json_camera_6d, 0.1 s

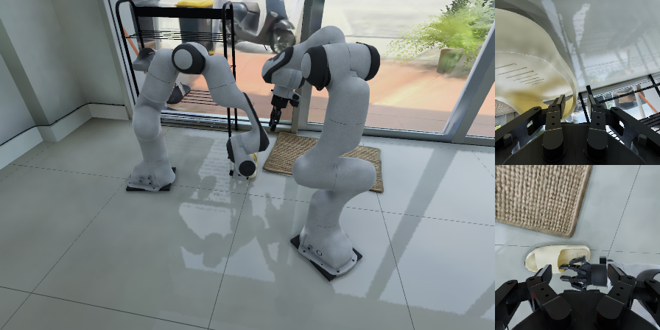R 115 -178 1349, -26 89 38, 1 40 -92, 85. L -40 -42 1466, -12 -17 98, -96 -23 -16, 36. Camera 894, 0 -81 -59
{"right": {"position": [0.115, -0.178, 1.349], "rotation": [0.967, 0.232, 0.106, 0.005, 0.397, -0.918], "gripper": 0.085}, "left": {"position": [-0.040, -0.042, 1.466], "rotation": [-0.252, 0.958, 0.138, -0.960, -0.229, -0.159], "gripper": 0.036}}

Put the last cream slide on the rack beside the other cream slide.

{"right": {"position": [0.115, -0.178, 1.349], "rotation": [0.967, 0.233, 0.106, 0.005, 0.397, -0.918], "gripper": 0.085}, "left": {"position": [-0.041, -0.043, 1.480], "rotation": [-0.250, 0.958, 0.137, -0.961, -0.229, -0.157], "gripper": 0.036}}
